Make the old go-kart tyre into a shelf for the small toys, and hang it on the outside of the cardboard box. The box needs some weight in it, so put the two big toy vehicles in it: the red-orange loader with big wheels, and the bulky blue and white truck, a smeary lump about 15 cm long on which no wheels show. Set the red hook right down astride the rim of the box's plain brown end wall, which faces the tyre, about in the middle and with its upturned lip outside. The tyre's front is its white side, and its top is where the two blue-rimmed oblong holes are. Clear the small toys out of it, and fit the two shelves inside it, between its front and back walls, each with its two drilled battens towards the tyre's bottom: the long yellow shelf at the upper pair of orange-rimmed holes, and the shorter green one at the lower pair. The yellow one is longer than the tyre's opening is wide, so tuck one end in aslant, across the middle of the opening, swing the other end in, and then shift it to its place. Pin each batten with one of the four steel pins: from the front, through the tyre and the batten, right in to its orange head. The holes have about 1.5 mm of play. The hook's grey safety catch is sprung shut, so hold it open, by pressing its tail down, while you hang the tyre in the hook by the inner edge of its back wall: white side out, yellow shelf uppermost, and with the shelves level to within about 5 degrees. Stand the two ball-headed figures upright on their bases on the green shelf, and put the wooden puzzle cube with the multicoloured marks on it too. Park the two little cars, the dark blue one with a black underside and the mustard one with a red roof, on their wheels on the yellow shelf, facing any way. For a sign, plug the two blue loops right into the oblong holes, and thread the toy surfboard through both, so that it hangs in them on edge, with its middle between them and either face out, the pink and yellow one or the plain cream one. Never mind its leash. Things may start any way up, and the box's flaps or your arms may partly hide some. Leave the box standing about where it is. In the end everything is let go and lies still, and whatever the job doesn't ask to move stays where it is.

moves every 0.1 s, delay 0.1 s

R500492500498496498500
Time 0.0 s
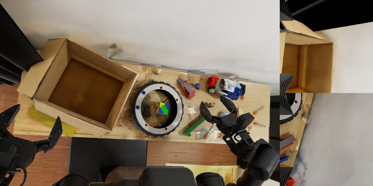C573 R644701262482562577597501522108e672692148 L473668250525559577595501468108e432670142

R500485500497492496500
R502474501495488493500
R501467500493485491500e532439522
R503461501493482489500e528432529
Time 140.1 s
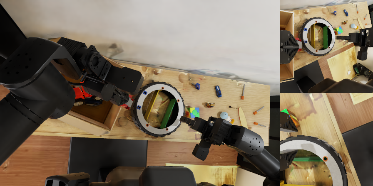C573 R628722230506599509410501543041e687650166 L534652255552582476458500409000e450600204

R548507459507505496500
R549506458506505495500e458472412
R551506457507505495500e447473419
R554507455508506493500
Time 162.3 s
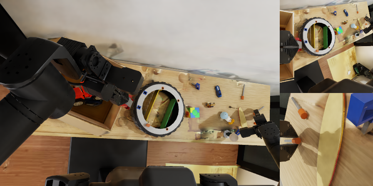C573 R768751241559574531454500589014e687640176 L534652255552582476458500409000e450600204

R500500500500500500488
R500500500500500500488
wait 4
R500485500
R500471500
R501461502
R500463500
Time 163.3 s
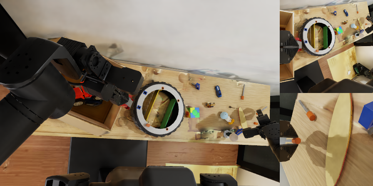C573 R768746241559574531454500589014e686636176 L534652255552582476458500409000e450600204

R500478500
R501493500
R498502499
R499502499
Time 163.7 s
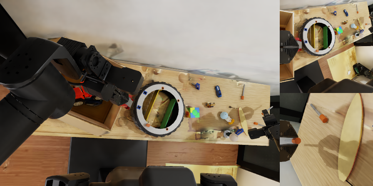C573 R768736241560574531453500589014e684628175 L534652255552582476458500409000e450600204

hold
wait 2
R494492501499501502490
R488484501499501503490
R482469505499500505490
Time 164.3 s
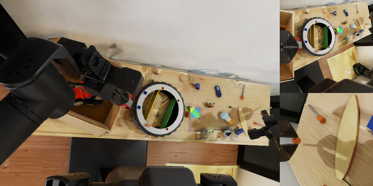C573 R766735240558576530454500589014e684626175 L534652255552582476458500409000e450600204

R477464504497500506490
R469452507496501508490
R459447509496501511490
R455446511496501512490
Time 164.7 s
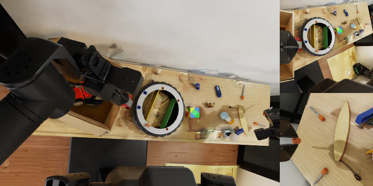C573 R754720241548584525456499590014e678614175 L534652255552582476458500409000e450600204

R452450510495501513490e476468510
R446459511495501514490e479474515
R443467510493501515490
R437483510493501517490
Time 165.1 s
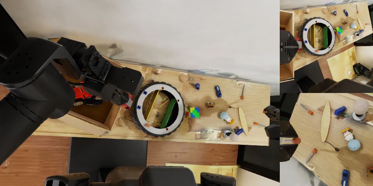C573 R731703245529594517459497591014e670602178 L534652255552582476458500409000e450600204

R436491511493501517490
R433499508492501518490
R434500509492502518490
R433501508491502518490
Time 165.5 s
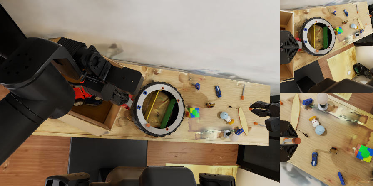C573 R703699249503600507463495593014e666600185 L534652255552582476458500409000e450600204

R432502507491501518490
R432502507492501519490
R432502507492501519490e500506513
R431505507491501519490e502508513
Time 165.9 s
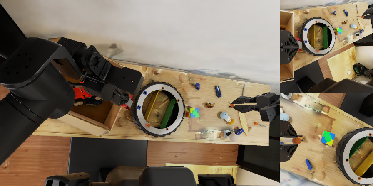C573 R675699253476597496467496594014e663600194 L534652255552582476458500409000e450600204

R429507508492501519490
R434511506492501518490
R438513505492501517490
R446515504493501515490
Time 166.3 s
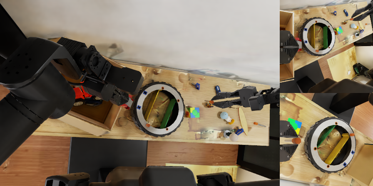C573 R647701257451586487471497596014e664604200 L534652255552582476458500409000e450600204

R453515503494500513490e509519512
R463513502496500510490e510518508
R469510502497500509490
R479507502498501506490
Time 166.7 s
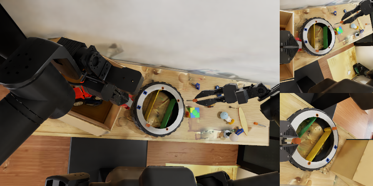C573 R630706258437575482472499596014e666611205 L534652255552582476458500409000e450600204

R485507501498500504490
R491504501
R495502500
hold
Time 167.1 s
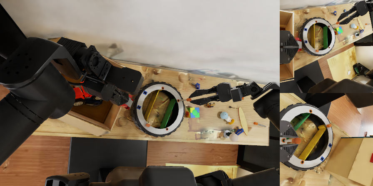C573 R625709259433572481472500596014e667613208 L534652255552582476458500409000e450600204

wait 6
R500502500499500501509
R500504500
R501506499
R501505499
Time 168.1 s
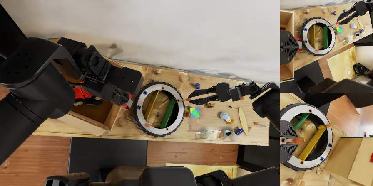C573 R624710259432571480472500596015e667614208 L534652255552582476458500409000e450600204

R501505500
R501505500
R501505500
R501504500
